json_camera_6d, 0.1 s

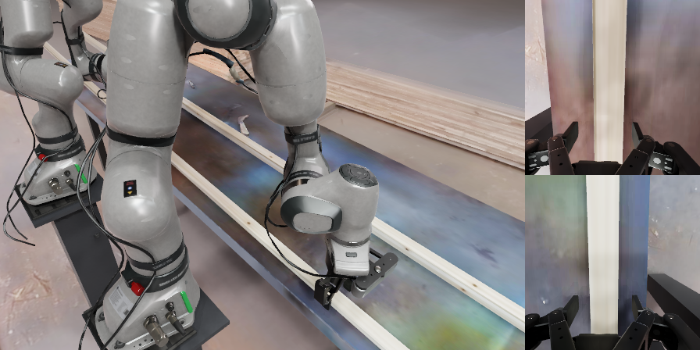R 173 284 866, 1 82 58, -77 38 -52, 74. L -519 -199 1533, 0 81 59, 77 -37 52, 74. Camera 756, 0 -81 -59
{"right": {"position": [0.173, 0.284, 0.866], "rotation": [0.643, 0.438, -0.628, -0.766, 0.377, -0.521], "gripper": 0.074}, "left": {"position": [-0.519, -0.199, 1.533], "rotation": [-0.637, -0.457, 0.621, 0.771, -0.373, 0.516], "gripper": 0.074}}

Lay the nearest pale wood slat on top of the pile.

{"right": {"position": [0.175, 0.287, 0.868], "rotation": [0.646, 0.440, -0.623, -0.763, 0.376, -0.526], "gripper": 0.074}, "left": {"position": [-0.516, -0.196, 1.541], "rotation": [-0.641, -0.450, 0.622, 0.768, -0.373, 0.521], "gripper": 0.074}}
